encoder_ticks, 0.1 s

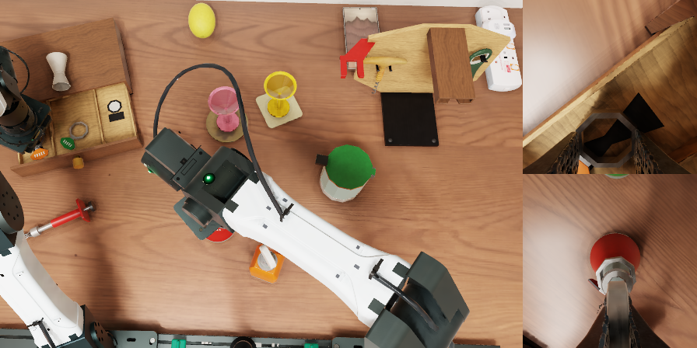R joints 55 104 90 -64 2 10, 233 59 150, 15 15 -98, 69 -72 -1, 11. L joints 21 125 90 -47 -8 -46, 398 444 26, 7 20 -98, 94 -35 0, 36. Camera 47 -26 869, 32 1 -95, 3 -100 0
2668,3230,3068,1322,2067,2164,11,2290,3465,3073,1508,1956,1519,36

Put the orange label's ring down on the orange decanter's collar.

2666,3231,3060,1330,2065,2162,0,2289,3466,3074,1506,1962,1517,0
